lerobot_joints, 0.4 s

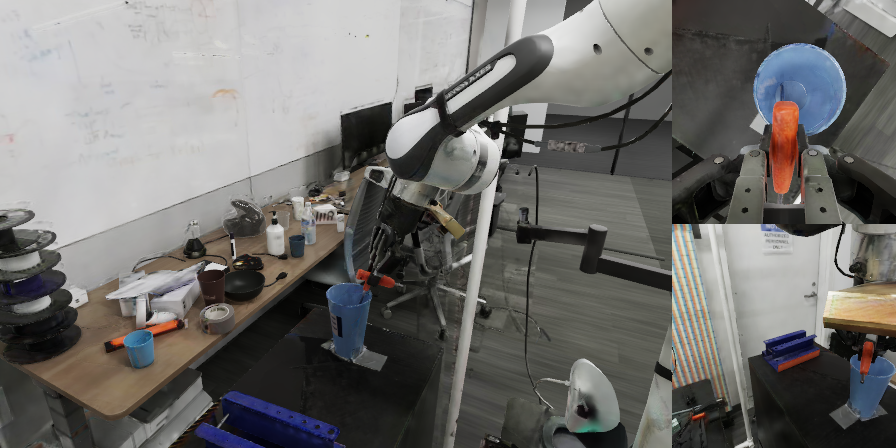R joints -9 -11 -12 -143 24 142 -77, 480 -144 179, 29 19 -94, 59 -81 2, 19. Camera 192 527 581, 45 -81 -37, -88 -48 0
{"j1.pos": -9.4, "j2.pos": -10.9, "j3.pos": -12.4, "j4.pos": -142.8, "j5.pos": 23.7, "j6.pos": 142.3, "j7.pos": -76.8, "grip.pos": 22}

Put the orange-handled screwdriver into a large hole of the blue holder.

{"j1.pos": -11.0, "j2.pos": -9.7, "j3.pos": -4.4, "j4.pos": -116.3, "j5.pos": 1.5, "j6.pos": 109.4, "j7.pos": -52.5, "grip.pos": 0}
